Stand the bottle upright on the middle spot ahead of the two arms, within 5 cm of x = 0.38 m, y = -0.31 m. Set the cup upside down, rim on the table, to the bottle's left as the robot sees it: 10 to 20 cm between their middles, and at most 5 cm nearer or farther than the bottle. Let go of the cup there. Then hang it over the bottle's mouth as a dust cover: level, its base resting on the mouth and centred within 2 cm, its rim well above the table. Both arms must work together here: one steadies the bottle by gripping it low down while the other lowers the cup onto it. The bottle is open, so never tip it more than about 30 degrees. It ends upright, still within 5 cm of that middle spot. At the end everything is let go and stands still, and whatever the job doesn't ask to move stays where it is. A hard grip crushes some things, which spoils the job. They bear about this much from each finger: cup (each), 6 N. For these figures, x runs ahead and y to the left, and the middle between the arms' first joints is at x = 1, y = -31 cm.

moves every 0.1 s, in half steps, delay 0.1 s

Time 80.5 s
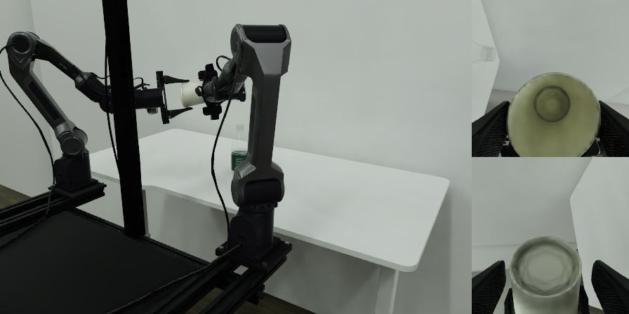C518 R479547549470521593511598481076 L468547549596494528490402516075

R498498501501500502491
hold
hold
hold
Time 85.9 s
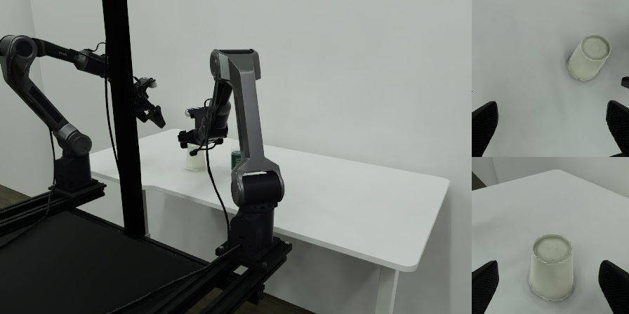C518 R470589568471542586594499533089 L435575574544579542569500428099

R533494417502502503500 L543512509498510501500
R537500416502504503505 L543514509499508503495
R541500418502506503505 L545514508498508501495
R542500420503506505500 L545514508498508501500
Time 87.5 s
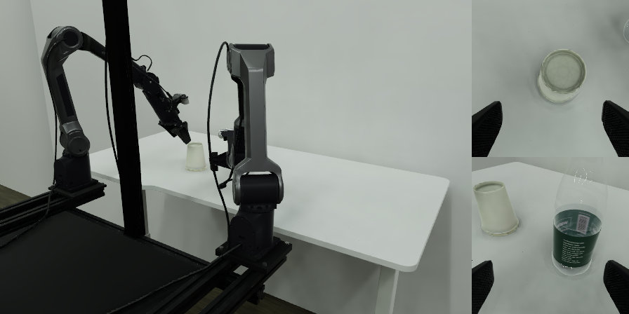C518 R500598543487537592599500514098 L457589576542587527555500416091

R528510510501510502500 L516500506
R526508506501508502500 L515500507
R523508506501508502500 L515500507502500499500
R523510506500508500500 L515500507
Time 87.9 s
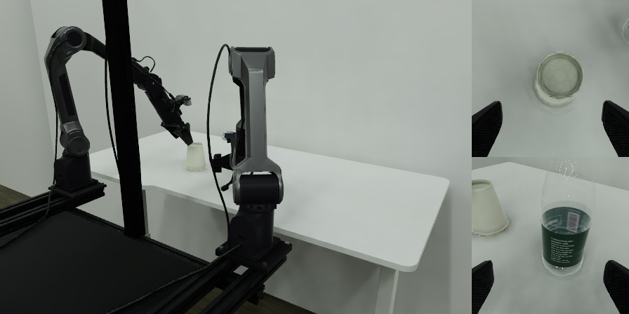C518 R503600544490537593599500511098 L459590576542587527554500416091

R523510506500508500500 L513498505499500498500
R519506504500506500500 L511496505
R516504501 L508496504
R510502500 L505498504
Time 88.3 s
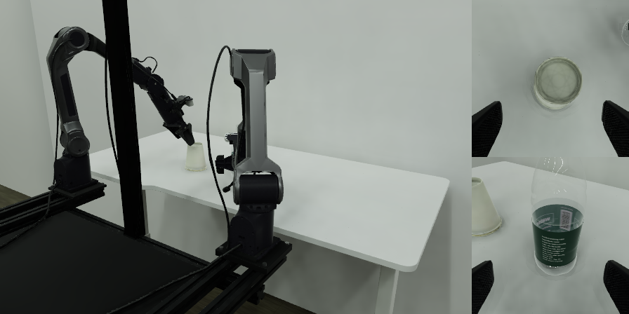C518 R504601545492537593600500509098 L460591577542587526553500415091

R510502500 L503498505
R509502499 L503496505
R509502499 L502498503
R507502500
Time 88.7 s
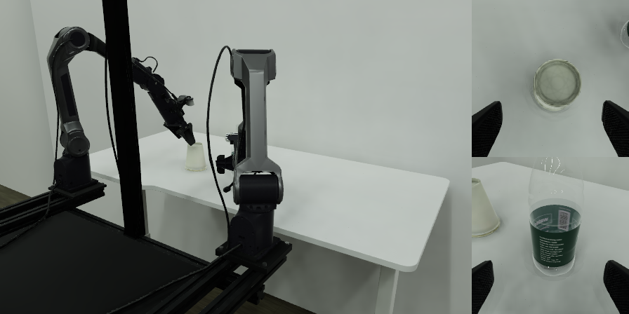C518 R505601546492536593600500508098 L461590577542587526553500415091

R504502499
hold
hold
hold
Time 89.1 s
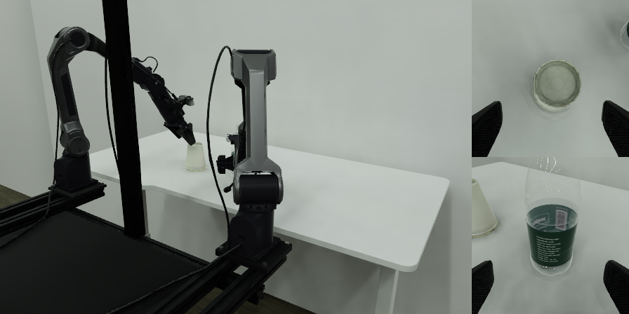C518 R506601546493536593600500507098 L461590577542587526553500415091

hold
R499510527503500501494 L515522504502502499491
R499520554506502501494 L532544507502504499491
R499516552507502503500 L529540507
R499514552507500503495 L526534506502504499493
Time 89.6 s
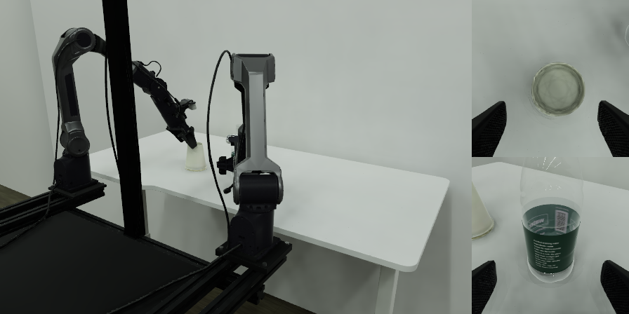C518 R506603549494536593600500507093 L463594578542587526553500415083

R497514553507500503495 L527530508502502499493
R498514550506500501494 L526526509502502499493
R497512541506500501500 L522522507
R497508531 L514510503
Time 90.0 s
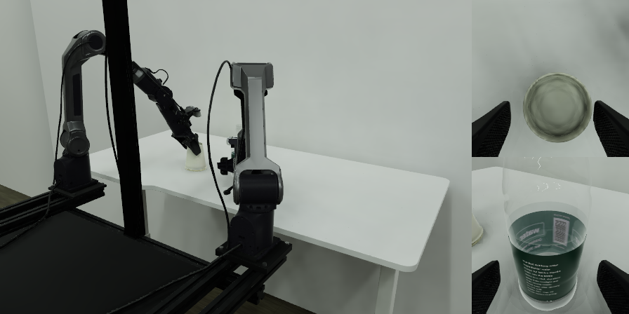C518 R506606558494532595600500506086 L466600579541587525553499415075

R497508524 L510502500
R499502516 L507498500
R497502507 L506498498
R498502504 L503498498
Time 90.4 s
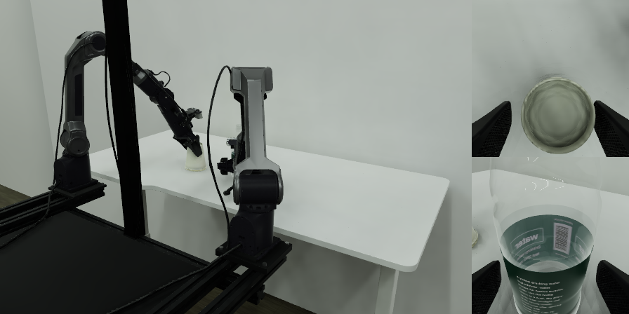C518 R506607562494530595600500506085 L467602580542587525553499415074

R498504501 L503498498
R498502501500500500472 L503498498502502499483
R498502501500500500472 L502500499502502499483
R498502501500498500486 L500500500500502500492
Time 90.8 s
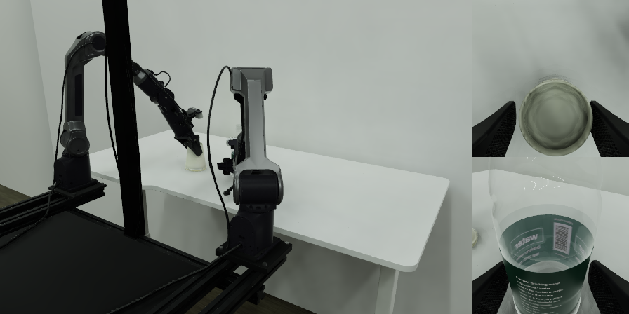C518 R506607562494530595600500506066 L468602580543587526552499415062

hold
hold
hold
R498500501500500500506
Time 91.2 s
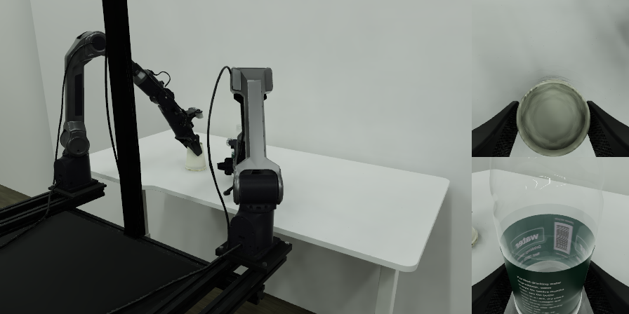C518 R506607562494530595600500506061 L468602580543587526551500414059

hold
L497472499
L499440498
L500444500
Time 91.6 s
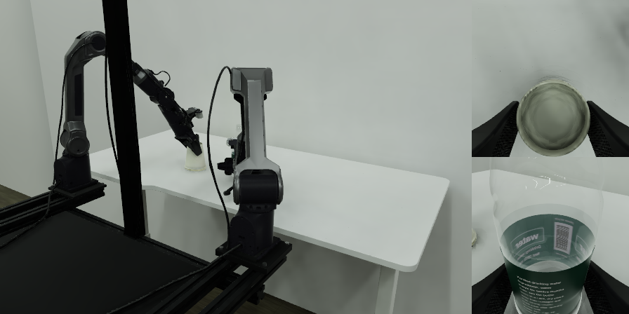C518 R506607563494530595600500506061 L468601579543587525551500414059

L511434498502502499500
L517428493502504499500
L523416487502508499500
L527412484503510501500
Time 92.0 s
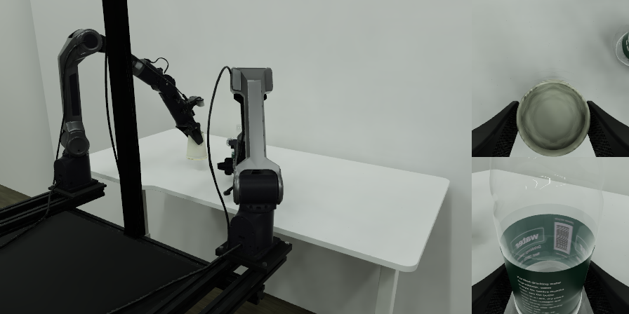C518 R506607563494530595600500506061 L470590579543587524550499414059

L532414480503512501500
L532418480501512502500
L532418480501510502500
L531416478501510502500
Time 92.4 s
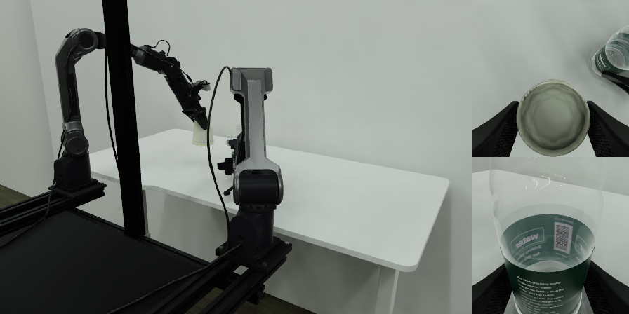C518 R506607563494530595600500506061 L476576576545587522545499411059

L533420477501510502500
L537426477501512502500
L543434475501512502500
L545440474502512503500
